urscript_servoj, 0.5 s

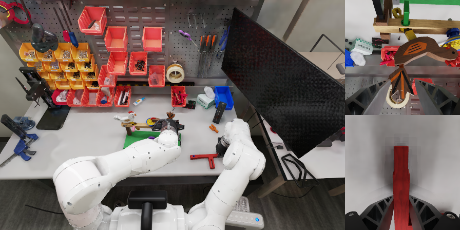R joints 51 -66 -103 -82 -111 23 -54, 415 -368 23, -2 11 -99, -100 -7 1, 18. L joints -81 -95 41 -107 -19 5 -43, 488 -67 294, 85 -1 -53, 1 100 -1, 33. Camera -81 -61 1046, 62 -2 -78, 0 -100 3
servoj([0.8956, -1.1527, -1.8034, -1.4378, -1.9330, 0.3945, -0.9360]) # right
rq_move(197) # right
servoj([-1.4109, -1.6551, 0.7212, -1.8694, -0.3387, 0.0925, -0.7514]) # left
rq_move(149) # left

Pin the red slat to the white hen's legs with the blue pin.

servoj([0.9530, -1.1587, -1.8078, -1.4334, -1.9116, 0.3972, -0.9932]) # right
rq_move(255) # right
servoj([-1.4107, -1.5118, 0.7311, -2.0499, -0.4290, 0.1812, -0.7009]) # left
rq_move(157) # left
